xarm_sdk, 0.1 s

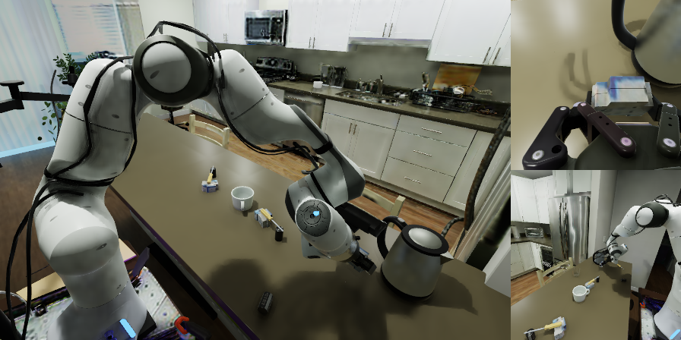R 548 -355 59, 64 -11 -76, -16 -99 2, 73. Camera -17 -497 628, 62 61 -49, 71 -71 2
arm.set_servo_cartesian([548.3, -354.6, 58.8, 178.7, -40.5, -8.1])
arm.set_gripper_position(702)

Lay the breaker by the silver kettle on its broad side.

arm.set_servo_cartesian([547.2, -344.7, 66.1, 180.2, -27.4, -5.4])
arm.set_gripper_position(312)
